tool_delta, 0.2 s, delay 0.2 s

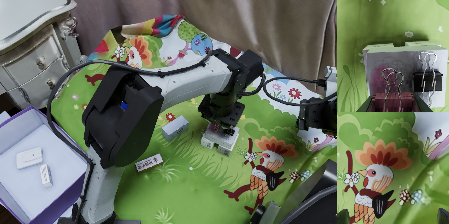R 349 500 329, 7 94 33, 97 1 -23, 71. L 145 589 401, 12 98 16, 86 -3 -51, 32. Camera 698, 0 80 60, 100 0 0

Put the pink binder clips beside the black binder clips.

R500500500500500500499 L501494518503497498496
